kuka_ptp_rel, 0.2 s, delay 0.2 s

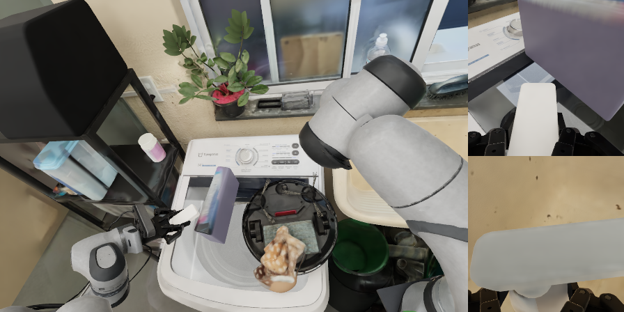R joints 34 61 -45 -127 -51 180 140, 486 -542 99, 11 -61 -78, -99 -15 -1, 69. L joints -76 -76 127 -152 32 168 99, 426 289 217, 37 -78 -50, -92 -37 -11, 49. Camera -18 -19 998, 65 8 -76, -16 -96 -23

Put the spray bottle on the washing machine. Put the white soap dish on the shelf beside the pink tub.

R: PTP_REL {A1 0.11, A2 -0.09, A3 -0.07, A4 -0.13, A5 0.01, A6 -0.02, A7 0.00}
R: GRIP(29.3)
L: PTP_REL {A1 0.09, A2 0.04, A3 -0.06, A4 -0.01, A5 0.00, A6 -0.07, A7 -0.02}
L: GRIP(8.7)
